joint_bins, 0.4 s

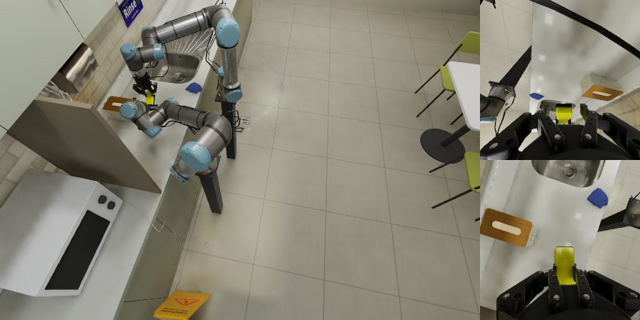R joints 119 -88 97 -99 -90 -80, 378 55 264, 0 0 -100, -95 -32 1, 34. L joints 66 -117 138 -145 -121 37, 347 145 272, 23 -67 -71, 94 33 0, 71. Camera -353 928 1293, 10 -47 -87, -98 -21 0

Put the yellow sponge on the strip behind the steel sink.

127 128 128 129 128 127 0 130 127 127 131 127 130 205
